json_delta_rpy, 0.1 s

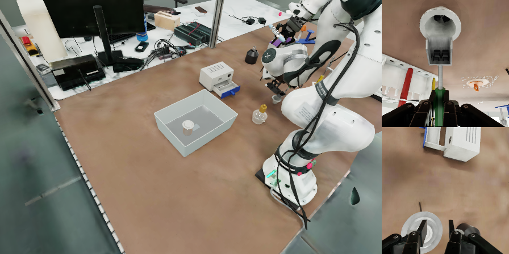R 495 7 239, 32 24 -92, 94 4 34, 37. L 281 72 111, -17 -73 -66, 98 -22 -2, 16. Camera -57 1133 788, 48 -45 -76, -62 -78 7

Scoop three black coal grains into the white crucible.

{"left": {"position": {"x": 0.6, "y": 1.6, "z": 1.3}, "rotation": {"roll": -1.6, "pitch": 0.3, "yaw": -0.1}, "grip": 0.00}}
